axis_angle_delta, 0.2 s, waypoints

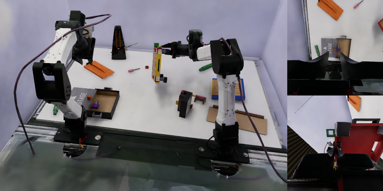R 421 8 233, 26 95 -15, -48 -1 -88, 6. L 245 318 239, 62 2 -78, 3 -100 0, 40. Camera -714 -79 863, 77 11 -63, 14 -99 0

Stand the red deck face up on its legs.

right position: 0.1 -0.1 -1.9; rotation: -0.32 0.93 0.19 2.6; gripper: 0.0
left position: 0.0 0.0 0.0
